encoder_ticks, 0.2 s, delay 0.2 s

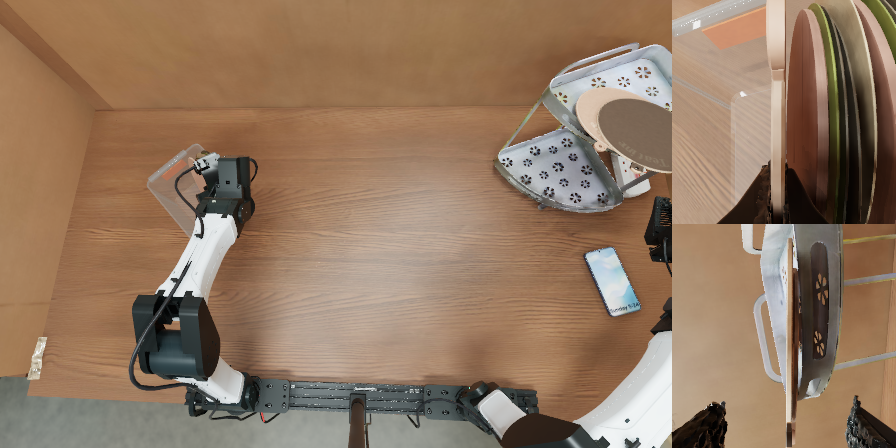R joints -50 83 78 -16 -47 81, 366 -495 373, 97 -3 -24, -23 11 -97, 57. L joints -1 110 76 -26 -39 -21, 457 346 129, 42 61 -67, 59 -75 -31, 4. Camera 152 -10 945, 27 7 -96, 3 -100 -6
1474,2997,2939,1862,1517,2974,57,2035,3297,2917,1750,1608,1804,4

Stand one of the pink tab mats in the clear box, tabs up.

1474,2997,2939,1862,1517,2974,57,2034,3305,2922,1745,1589,1789,0
